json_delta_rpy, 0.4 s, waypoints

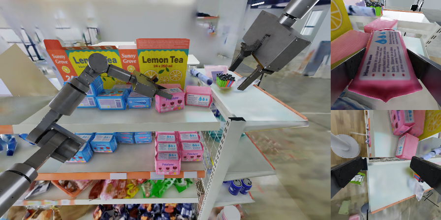R 512 -254 572, 32 26 -91, 94 1 34, 93. L 654 -8 440, 23 -84 -49, -96 -27 1, 70. Base. Head 0 33. Camera 55 0 733, 84 0 -55, 0 -100 0

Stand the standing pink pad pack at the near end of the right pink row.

{"right": {"position": {"x": 0.1, "y": -0.7, "z": 0.5}, "rotation": {"roll": 0.1, "pitch": 0.0, "yaw": -0.1}, "grip": 1.00}, "left": {"position": {"x": -0.3, "y": 2.3, "z": 11.3}, "rotation": {"roll": 0.3, "pitch": 0.5, "yaw": 0.6}, "grip": 0.68}, "base": {"forward": 0.0, "left": -0.1, "turn_left": 0.0}, "head": {"pan": 0.0, "tilt": -0.5}}
